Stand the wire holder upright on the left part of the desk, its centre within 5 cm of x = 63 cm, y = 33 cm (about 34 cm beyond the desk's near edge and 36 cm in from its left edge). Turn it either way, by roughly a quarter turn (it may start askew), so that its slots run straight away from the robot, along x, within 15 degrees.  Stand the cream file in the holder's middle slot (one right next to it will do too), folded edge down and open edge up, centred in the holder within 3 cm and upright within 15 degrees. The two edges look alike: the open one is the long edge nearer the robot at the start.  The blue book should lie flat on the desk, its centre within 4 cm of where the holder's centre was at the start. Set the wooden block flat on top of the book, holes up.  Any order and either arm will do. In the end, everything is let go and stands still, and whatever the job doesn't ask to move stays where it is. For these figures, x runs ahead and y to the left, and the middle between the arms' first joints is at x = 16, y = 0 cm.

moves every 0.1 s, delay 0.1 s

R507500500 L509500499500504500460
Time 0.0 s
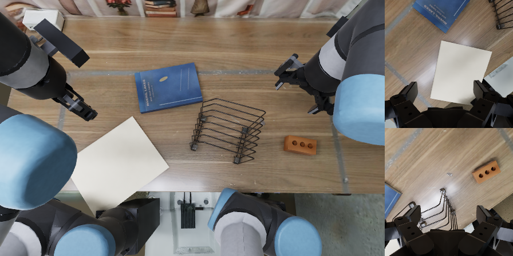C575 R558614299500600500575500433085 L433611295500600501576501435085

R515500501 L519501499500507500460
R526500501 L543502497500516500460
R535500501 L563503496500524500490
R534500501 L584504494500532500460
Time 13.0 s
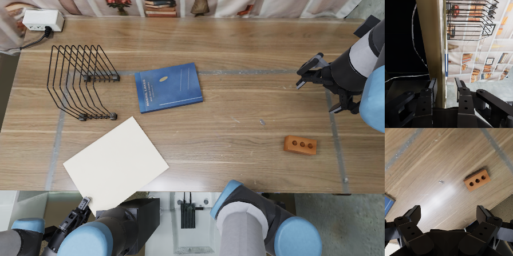C575 R571614300500600500575500433085 L410685238547500588499400500028

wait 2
L500499499500500500472
L499499499500500501472
L499499499500500501472
hold
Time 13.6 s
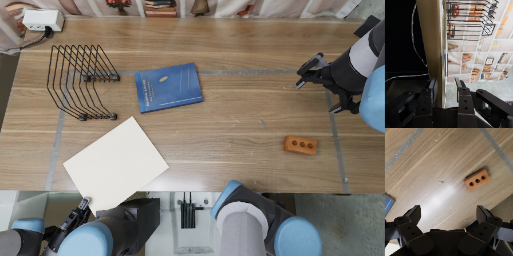C575 R571614300500600500575500433085 L410685238547500588499400500020

L499500500500500501487
hold
L494500500500502500500
L489500501500503500500
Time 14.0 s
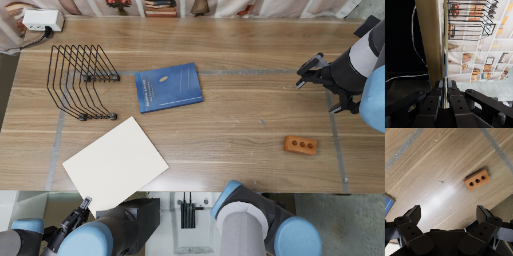C575 R571614300500600500575500433085 L410684238547500588500400500004

L475500501500507500496
L463500502500511500496
L451500502500514500496
L443500503500517500496
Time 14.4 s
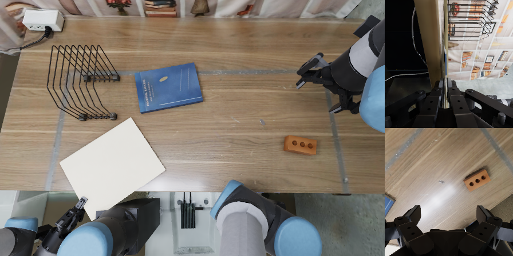C575 R571614300500600500575500433085 L405685238551500586500400500004

L438499503500518500496
L435499503500519500496
L435499503500519499496
L436500503500519499496
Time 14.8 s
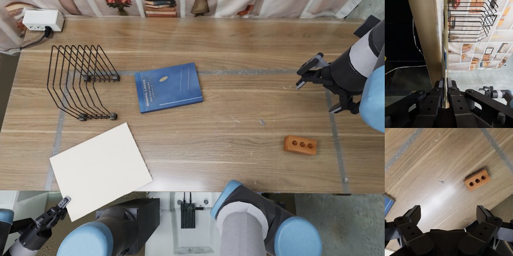C575 R571614300500600500575500433085 L390685238563500577500400500004

L446500503500517499496
L455500502500514499496
L468500502500510500496
L478501502500507500496
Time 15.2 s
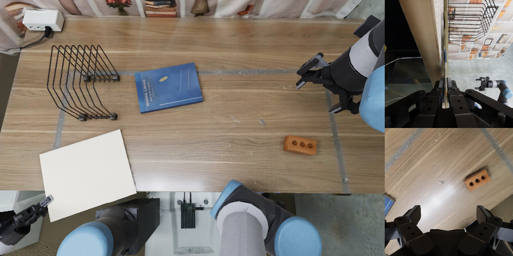C575 R571614300500600500575500433085 L377684239573500568500400500004

L487501501500504500496
L493501501
L497501501
L499501501
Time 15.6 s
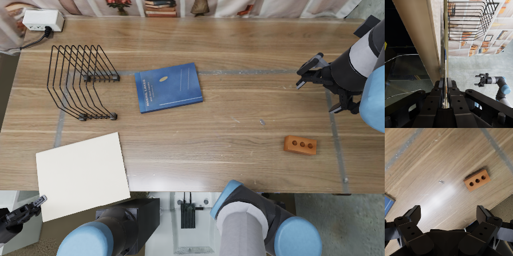C575 R571614300500600500575500433085 L372684239576500565500400500004

hold
hold
hold
hold
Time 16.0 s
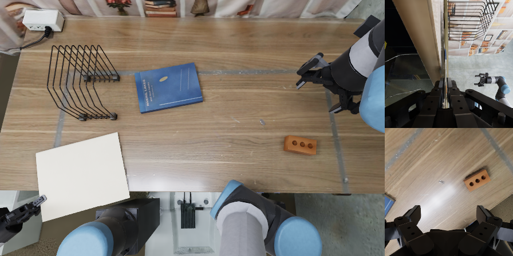C575 R571614300500600500575500433085 L372684239577500564500400500004

hold
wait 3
L500500500500500500526
L500501500500500500526
L504501492500496500526
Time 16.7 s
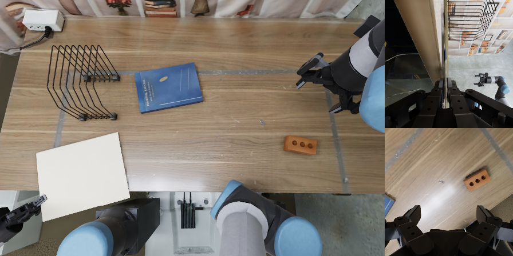C575 R571614300500600500575500433085 L372684239577500564500400500004

L508501484500491500526
L520500473500481500513
L530500465500473500500
L540499468500468500500
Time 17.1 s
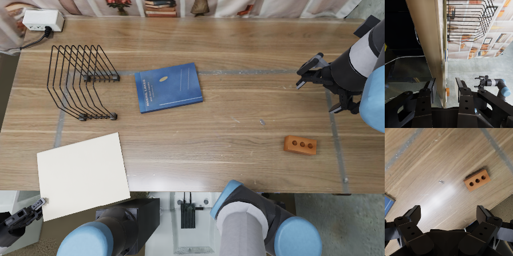C575 R571614300500600500575500433085 L374685236572500569499400500030

L547499473500465500500
L553499485500465500500
L556499495500466500500
L550498501500471501500
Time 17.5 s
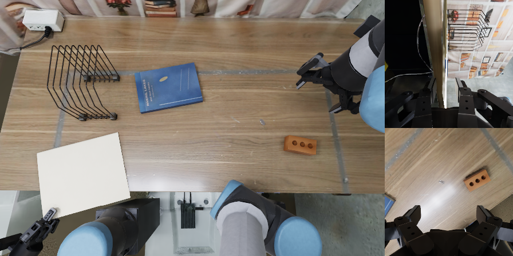C575 R571614300500600500575500433085 L385685229550500586499400500030

L542498505500476501500
L531498505500483501500
L521498504500488501500
L513499502500493501500
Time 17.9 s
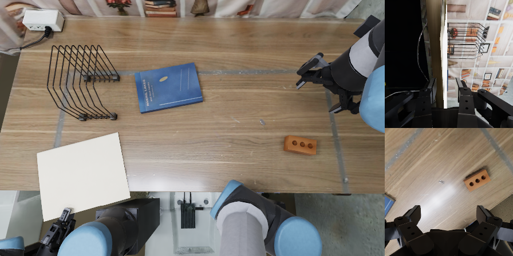C575 R571614300500600500575500433085 L396685230531500595499400500030

L507499501500496501500
L503499500
hold
hold
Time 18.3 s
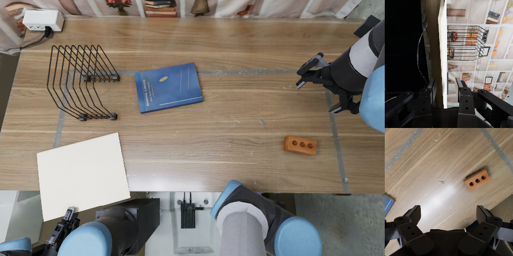C575 R571614300500600500575500433085 L398685230527500596499400500030

hold
hold
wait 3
L500500500500500499470
L500500500500500499470
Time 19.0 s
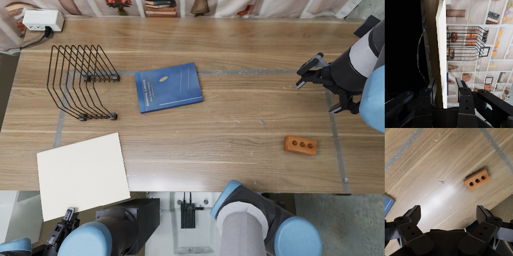C575 R571614300500600500575500433085 L398685230526500596500400500030

L500500500500500499470
hold
L500500500500500500485
hold
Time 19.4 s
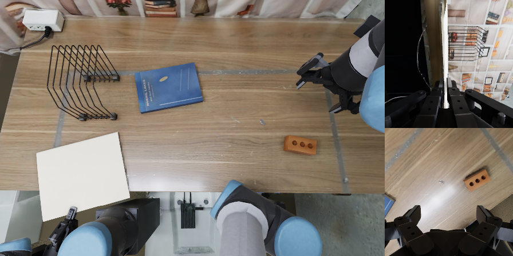C575 R571614300500600500575500433085 L398684230526500596499400500004

L499492503500501499500
L497485506
L486469515496507498496
L475455523493512498496
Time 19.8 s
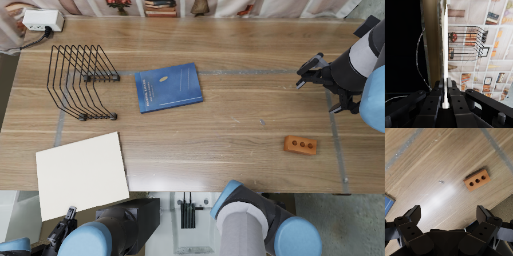C575 R571614300500600500575500433085 L398683231527500596499400500004

L464438530490517502496
L456426534488521507496
L454415535486523513496
L456407534485525518496
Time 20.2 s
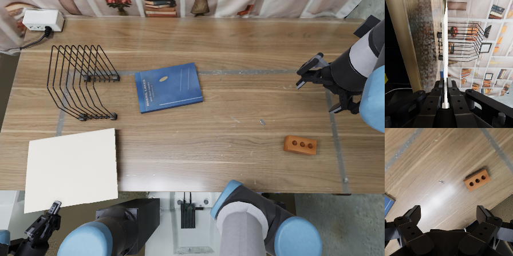C575 R571614300500600500575500433085 L388668238541509591502400509004

L462401533483526521496
L469397532481527523496
L478394531477528523496
L485392531474528523496
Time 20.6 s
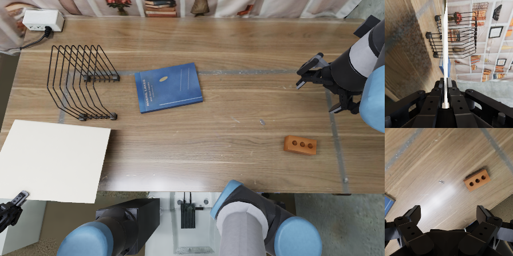C575 R571614300500600500575500433085 L380648244555526579519404519004

L493392532470527522496
L499392533466525521496
L505393536462523520496
L509394539459521520496
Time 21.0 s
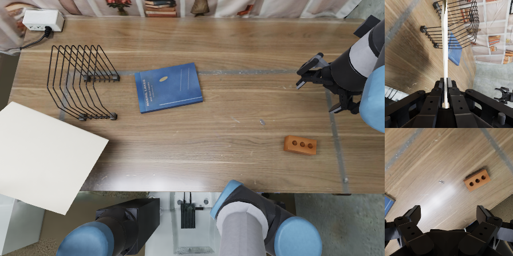C575 R571614300500600500575500433085 L377622252564553555541415534004

L513398546457518521496
L516402552455517522496
L519410561456515524496
L522416569458515526496
